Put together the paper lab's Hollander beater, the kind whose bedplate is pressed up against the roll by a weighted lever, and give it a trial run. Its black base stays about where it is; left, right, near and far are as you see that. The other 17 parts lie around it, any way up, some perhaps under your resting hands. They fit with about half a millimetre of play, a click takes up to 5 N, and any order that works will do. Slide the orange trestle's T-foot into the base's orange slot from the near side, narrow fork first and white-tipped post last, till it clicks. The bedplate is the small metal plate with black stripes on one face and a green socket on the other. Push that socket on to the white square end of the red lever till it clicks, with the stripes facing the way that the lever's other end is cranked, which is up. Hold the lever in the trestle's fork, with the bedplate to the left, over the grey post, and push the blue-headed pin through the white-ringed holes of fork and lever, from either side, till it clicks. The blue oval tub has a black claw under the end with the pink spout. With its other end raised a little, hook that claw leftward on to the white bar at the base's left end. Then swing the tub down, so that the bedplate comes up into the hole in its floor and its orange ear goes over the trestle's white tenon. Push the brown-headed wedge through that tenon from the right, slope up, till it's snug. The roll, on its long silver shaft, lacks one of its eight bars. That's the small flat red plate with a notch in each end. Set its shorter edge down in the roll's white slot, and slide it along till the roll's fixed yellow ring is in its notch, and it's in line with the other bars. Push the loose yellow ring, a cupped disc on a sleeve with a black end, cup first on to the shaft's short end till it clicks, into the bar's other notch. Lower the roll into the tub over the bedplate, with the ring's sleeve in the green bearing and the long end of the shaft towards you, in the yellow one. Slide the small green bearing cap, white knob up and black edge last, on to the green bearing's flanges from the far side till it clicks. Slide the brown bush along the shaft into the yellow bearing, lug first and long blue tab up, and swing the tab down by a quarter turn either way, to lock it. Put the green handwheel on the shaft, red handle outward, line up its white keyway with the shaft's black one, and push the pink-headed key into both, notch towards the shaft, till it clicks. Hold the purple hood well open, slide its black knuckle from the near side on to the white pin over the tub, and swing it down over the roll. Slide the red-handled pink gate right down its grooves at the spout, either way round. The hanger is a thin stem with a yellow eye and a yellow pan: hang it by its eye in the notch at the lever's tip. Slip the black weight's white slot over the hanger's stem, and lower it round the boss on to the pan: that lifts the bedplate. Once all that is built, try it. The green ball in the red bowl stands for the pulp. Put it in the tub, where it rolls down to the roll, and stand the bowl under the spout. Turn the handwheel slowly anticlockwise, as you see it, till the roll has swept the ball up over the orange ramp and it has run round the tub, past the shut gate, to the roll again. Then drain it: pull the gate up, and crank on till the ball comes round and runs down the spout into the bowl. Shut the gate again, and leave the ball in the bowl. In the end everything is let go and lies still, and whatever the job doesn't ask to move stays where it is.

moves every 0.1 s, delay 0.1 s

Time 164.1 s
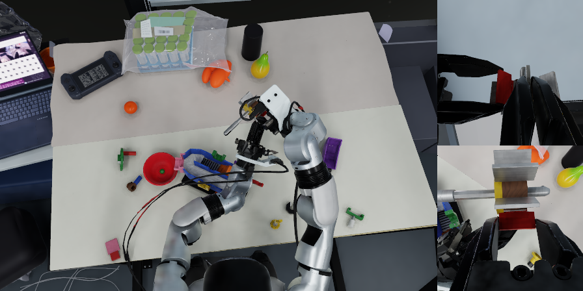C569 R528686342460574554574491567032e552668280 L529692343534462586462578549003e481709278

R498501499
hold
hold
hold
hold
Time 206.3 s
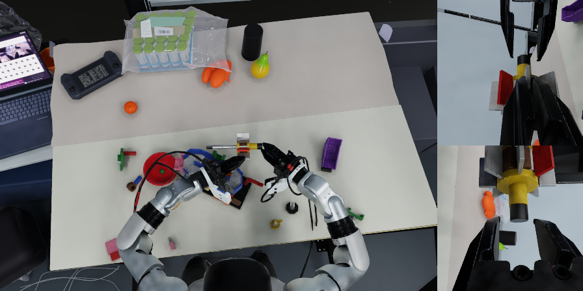C569 R533710328433519572491402518030e583707254 L518709321588500547510597480003e447711266

R538466470513499483500 L476472518470489477498
R544459469516500478500 L475473515464489473498
R549457468515498489507 L476477508460489472498
R550458467512495502507 L478479503458489473498
R544464474514498524505 L480486495457485479498
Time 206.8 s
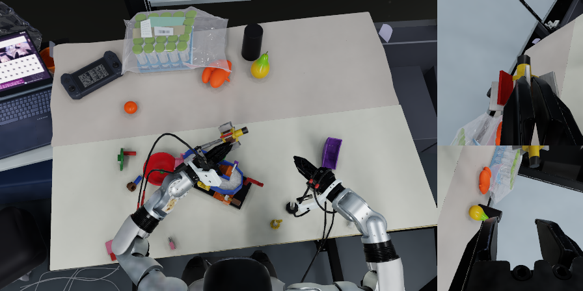C569 R554698315436521574471404502036e590698240 L508698328577497564551564443003e446709266

R536471479516501539500 L482491490456483485498
R529481483518503546500 L485502482461476500498
R528487485518505546500 L486510477465472512498e536481536
R526491487518506545500 L493532479478469526498e540483535
R524493488519507544500 L499548484488471535498
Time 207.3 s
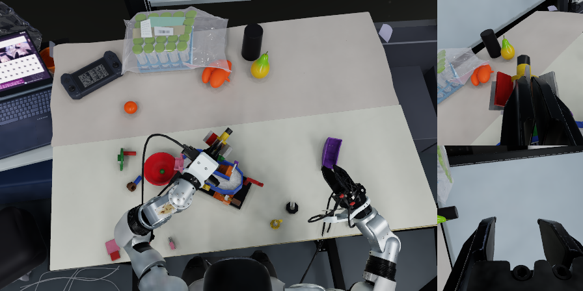C569 R568689308449459576537410476038e584713235 L504694321547529583578532445003e449702272

R525495486521507543500 L496546498495477527498
R526498485522508542500 L500541503495485513498
R524502486522509541505 L500528504496492505498e503500501
R521504487523510540505 L499513505500495502498e498494500
R524506485525512538505e455520524 L498506503
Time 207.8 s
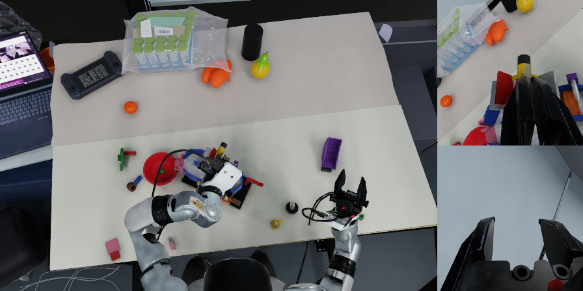C569 R582686302507417556576468444042e568728239 L503707321519542589578548460003e455696278

R526508483526514536500 L500504501
R526512482528515533500 L499501502
R523515483529516531500 L498501503
R518518486530515531500 L499501503e497491499
R514520488530514532500 L499501502e496490499
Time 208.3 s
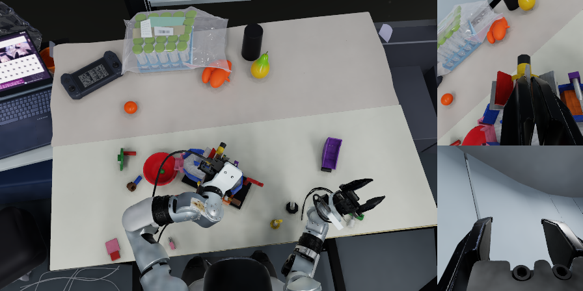C569 R596691294565424506555542428045e552730254 L503708321519542589578548460003e454694278

R508518491532510531500
R504515494533506531500 L501501499
R500511498535503529500 L499500501
R498508501537502529500
R497505502538503528500
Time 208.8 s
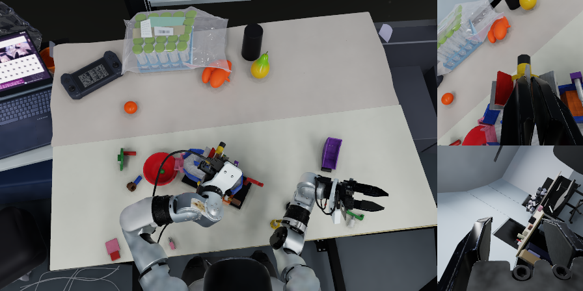C569 R601698289591478465507592461045e545719270 L503708322518542589578548461003e454692277

R497503503538503528500 Le497491499
R497502502537504528500e486459525 Le497489499
R497501502536505530500e487455522
R498502501534505532500 L502502499
R499501500531506533500
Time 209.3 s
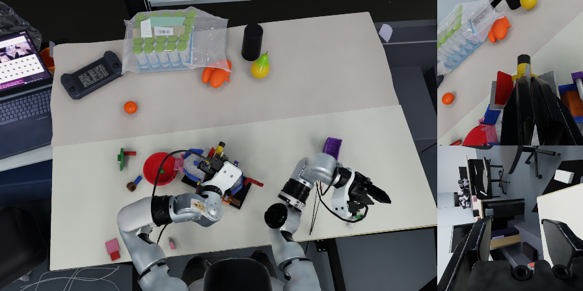C569 R601703289579549464454587518045e542701280 L503708322518542589578548461003e453690277

R499500501530505534500
R499500501529504534500e512445505
R502514497519500537500
R506528490509495538500 Le498492499
R504533489506495534500 Le498491499
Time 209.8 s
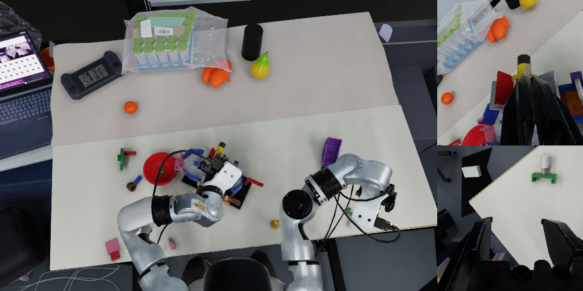C569 R601711287528595488418530549045e548682283 L503708322518542589578548461003e453689277

R500530494508497529500
R499521496505499519500 L500502499
R500513496501499511500
R503502497498498502500
R507495496496499497500
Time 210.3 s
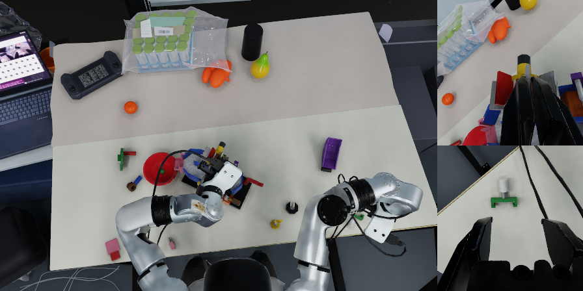C569 R598724286491600500413492549045e559678281 L503708322518542589578548461003e453688277

R509492495495499494500
R509491494496499494500
R509491494496500494500
R510491494496500493500
R508492496496500494500
